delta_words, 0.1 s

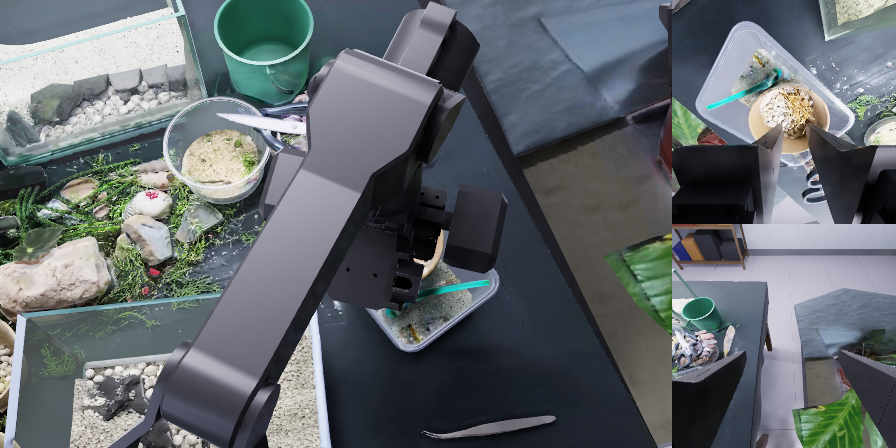R 286 437 388, -26 64 73, 94 0 34, 86. L 41 608 276, 7 99 12, -97 4 25, 22. Camera 718, 0 91 43, 100 0 0

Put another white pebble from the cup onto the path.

R right 0 tipaway 0 L right 3 down 3 away 2 cw 1 close 1
